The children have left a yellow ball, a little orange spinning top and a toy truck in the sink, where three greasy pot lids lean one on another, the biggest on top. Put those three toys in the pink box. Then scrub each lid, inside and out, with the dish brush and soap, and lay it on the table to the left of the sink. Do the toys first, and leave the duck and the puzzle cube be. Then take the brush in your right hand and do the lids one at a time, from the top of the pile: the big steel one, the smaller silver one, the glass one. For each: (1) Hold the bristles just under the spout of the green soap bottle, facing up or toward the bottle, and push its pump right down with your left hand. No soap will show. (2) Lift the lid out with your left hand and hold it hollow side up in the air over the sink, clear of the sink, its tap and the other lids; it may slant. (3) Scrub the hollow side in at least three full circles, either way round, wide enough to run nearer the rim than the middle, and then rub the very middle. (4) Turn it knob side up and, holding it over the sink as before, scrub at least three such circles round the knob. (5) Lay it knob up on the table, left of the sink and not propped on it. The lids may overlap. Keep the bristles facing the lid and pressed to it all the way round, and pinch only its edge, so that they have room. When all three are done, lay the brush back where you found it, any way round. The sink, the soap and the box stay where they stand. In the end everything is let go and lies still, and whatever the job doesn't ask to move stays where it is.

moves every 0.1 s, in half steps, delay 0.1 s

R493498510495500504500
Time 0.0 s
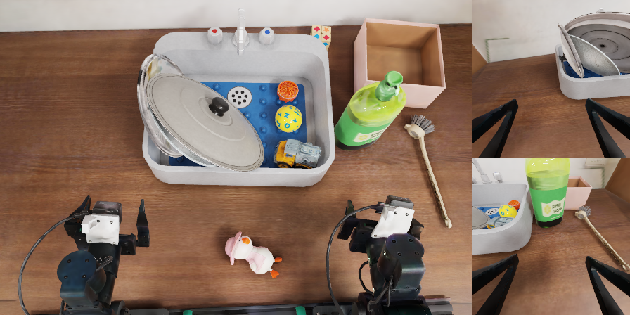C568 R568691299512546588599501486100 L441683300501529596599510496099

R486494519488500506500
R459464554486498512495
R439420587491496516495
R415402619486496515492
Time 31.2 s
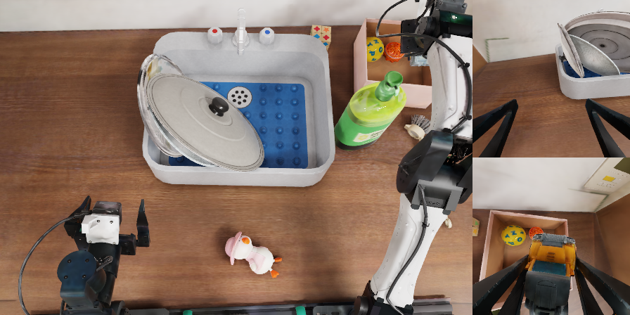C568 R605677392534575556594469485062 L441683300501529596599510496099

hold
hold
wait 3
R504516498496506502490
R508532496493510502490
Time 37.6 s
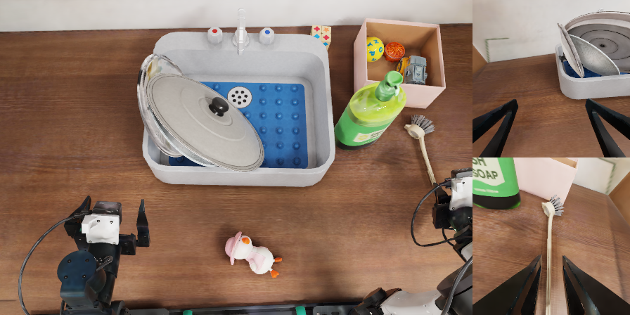C568 R614707315501552585597478513031 L441683300501529596599510496099

R498562513492504504500
R498552509493504502500
R498540503492502504500
R496536499491502506500
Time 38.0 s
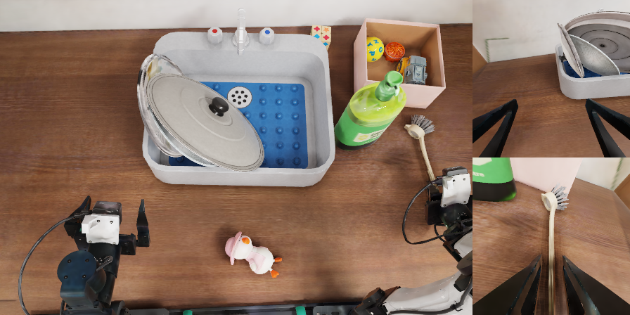C568 R614715319500552585597479513031 L441683300501529596599510496099

R498526499493502502469
R498526499493502502469
R498524499493502502487
R497524498492502504487
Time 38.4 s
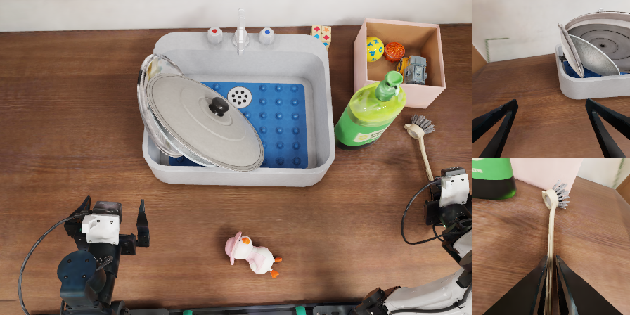C568 R614716319500552585597479513014 L441683300501529596599510496099

R497524498492502504487
R503500502496502499490 L508492503
R510476507499502494490 L514482505498502499500
R517442510503502490490 L540452513498510499490
R527406518505500484490 L562418521503514500490
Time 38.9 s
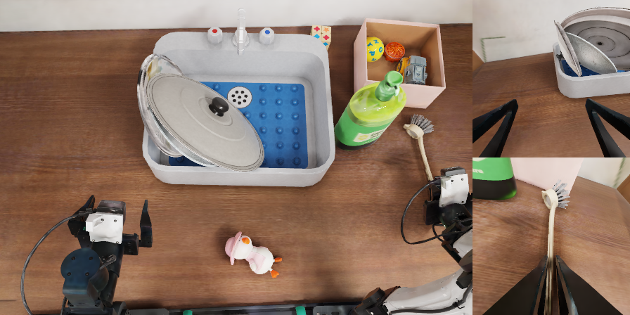C568 R614716319500553585597480513014 L442684300503530595599510494099

R531372509505494466490 L593386530507524498485
R533346500503486450490 L606382535505526496489
R526330475495478431490 L619388538502528497485
R525322456488470416490 L627392541502528497490
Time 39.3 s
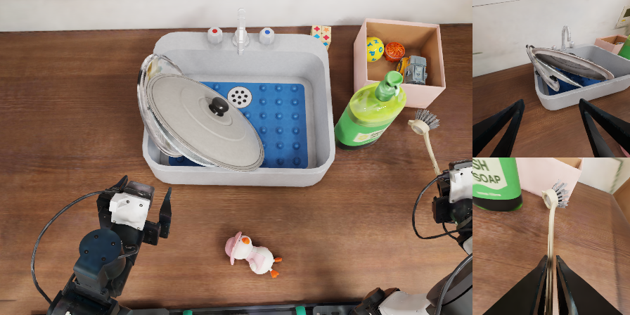C568 R613705317500557582596478515014 L459670304520531593596510475080

R524312445486466406490 L633404543501526496485
R519308442481464403490 L637410544499526494489
R493310452480456404490 L642420545498526493485
R473314462477448408490 L648426547499526492489
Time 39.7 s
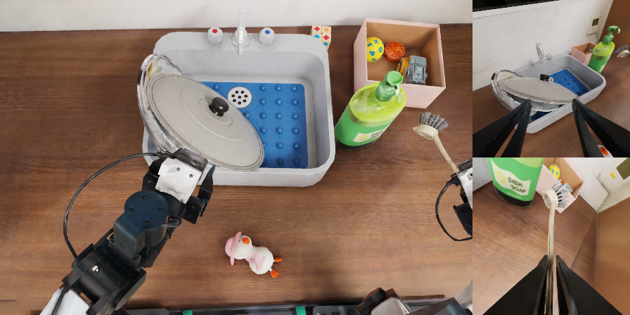C568 R611677306507567574578450537014 L486655312539534585589510455058

R453338482479444422490 L653434546500526490485
R439360501483442432490 L658440547498528489490
R446408512491456458490 L658450547497528488485
R457442517497472480490 L659452548498528486489
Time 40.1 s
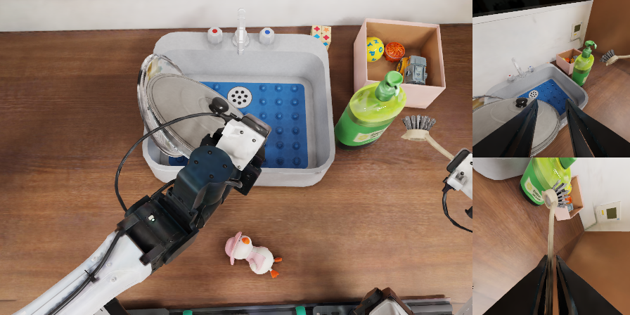C568 R601655303508572569545436562014 L510648322551536578582508443038

R477466510499486492490 L662456547499528484485
R494474505502494494490 L663460546499528484490
R502476501503498492490 L663462546500528483485
R502474501503498492490 L663462546502528481489
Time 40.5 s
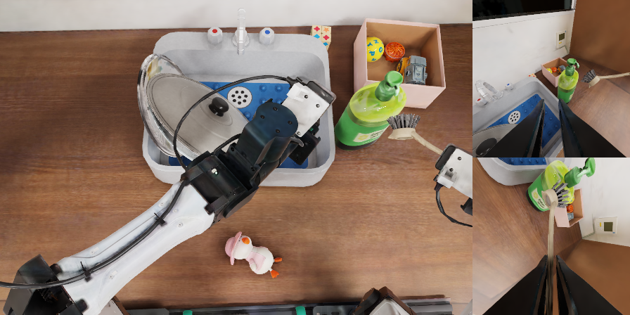C568 R597652305504574567537437568014 L536643332562534570574503433018

R500474500503498492490 L649466542502526484491
R500474500505498494490 L633470536504524485500
R501486498504500498490 L589486528502516491493
R504502495 L552502524500508497500
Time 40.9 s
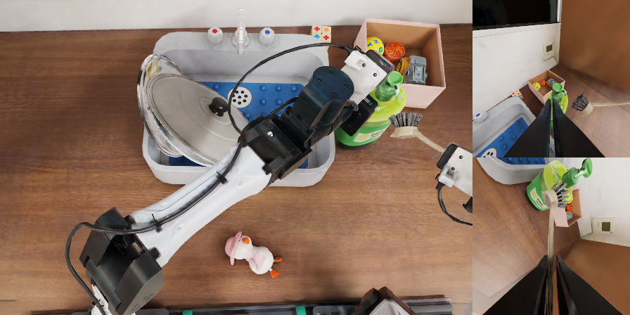C568 R597651305505573568536436567014 L557639340571528564567500426004

R502504497 L526506512
R500504497 L515500506
R500504497 L510496503
R500504497 L509496502
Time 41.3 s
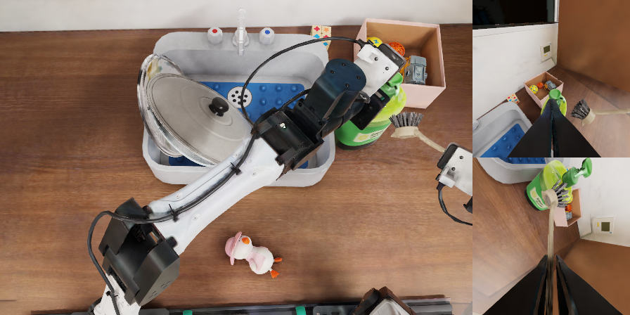C568 R597650305505573568536435567014 L563640343573527562565499424000

R500504497 L507502500
R500504497 L504506501
R497504498 L503506500
R496506499
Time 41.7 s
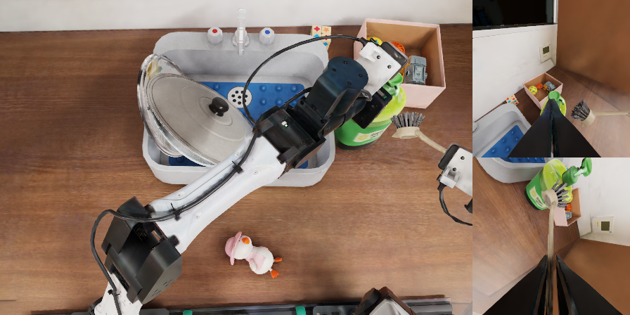C568 R597650305505573568536435567014 L564640343574527562564499423000

R497504500
hold
hold
hold
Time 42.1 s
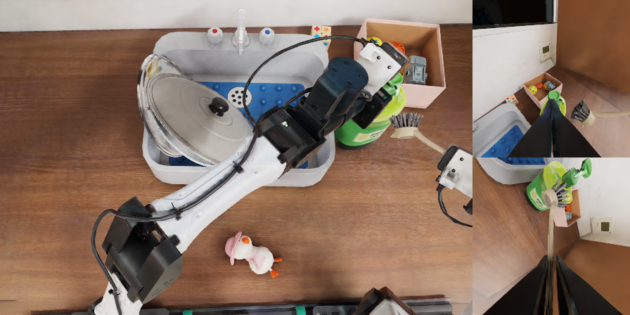C568 R597651305505573568536435567014 L564640343574527562564499423000

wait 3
R498500506499502502490 L511510506
R494500511 L522520511
R491502526498502499490 L540532523
R487504538498502496490 L554538528501502498500
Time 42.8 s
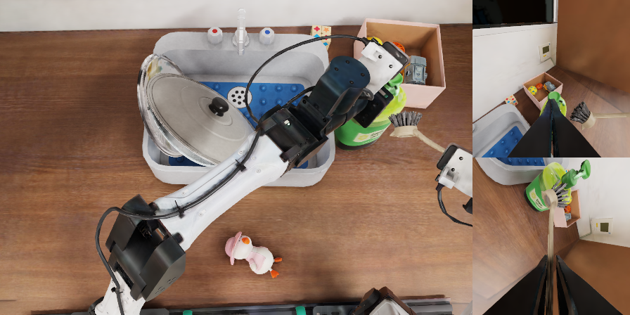C568 R596650306504572569535434566014 L565641345574527562564499423000

R487508533497500498490 L549548525
R489512524494500501490 L538556516500500500500
R498512513 L519570504498500503500
R501508508 L508582499496500505500
